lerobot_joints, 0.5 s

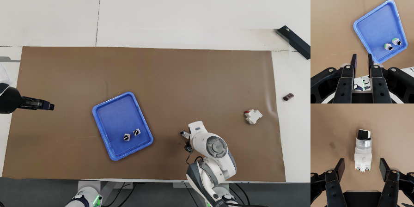R joints 20 -8 7 -150 3 144 -34, 381 -204 36, 2 1 -100, 87 -50 1, 65. L joints -3 -8 1 -97 -10 89 6, 510 375 365, -2 -18 -98, -10 -98 18, 21. Camera 448 7 870, 15 -2 -99, 1 -100 2
{"right_j1.pos": 20.2, "right_j2.pos": -8.0, "right_j3.pos": 7.3, "right_j4.pos": -149.9, "right_j5.pos": 2.9, "right_j6.pos": 143.7, "right_j7.pos": -34.2, "right_grip.pos": 74, "left_j1.pos": -3.2, "left_j2.pos": -8.3, "left_j3.pos": 0.6, "left_j4.pos": -96.8, "left_j5.pos": -10.0, "left_j6.pos": 88.7, "left_j7.pos": 6.4, "left_grip.pos": 24}

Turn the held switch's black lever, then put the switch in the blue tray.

{"right_j1.pos": 20.2, "right_j2.pos": -4.6, "right_j3.pos": 7.4, "right_j4.pos": -149.1, "right_j5.pos": 2.5, "right_j6.pos": 145.7, "right_j7.pos": -33.8, "right_grip.pos": 70, "left_j1.pos": -3.2, "left_j2.pos": -8.3, "left_j3.pos": 0.6, "left_j4.pos": -96.8, "left_j5.pos": -10.0, "left_j6.pos": 88.7, "left_j7.pos": 6.4, "left_grip.pos": 24}
